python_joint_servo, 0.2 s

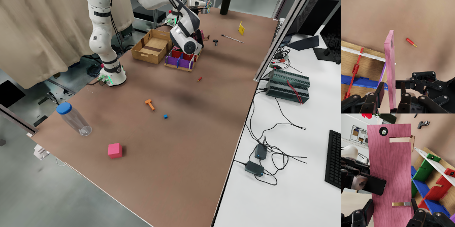R joints 32 17 -12 -121 73 101 -67, 410 -119 238, -40 82 -40, 47 -18 -86, 64. L joints -56 22 1 -100 -6 145 -77, 429 -90 265, 18 -35 -92, 41 -82 39, 32. Camera 852 -1152 858, -30 50 -81, 88 48 -2
right.servo_j([0.562, 0.300, -0.217, -2.106, 1.271, 1.766, -1.174])
right.gripper.move(0.064)
left.servo_j([-0.975, 0.383, 0.012, -1.747, -0.109, 2.530, -1.341])
left.gripper.move(0.032)

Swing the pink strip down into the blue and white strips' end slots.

right.gripper.move(0.023)
left.servo_j([-0.974, 0.378, 0.011, -1.751, -0.109, 2.528, -1.338])
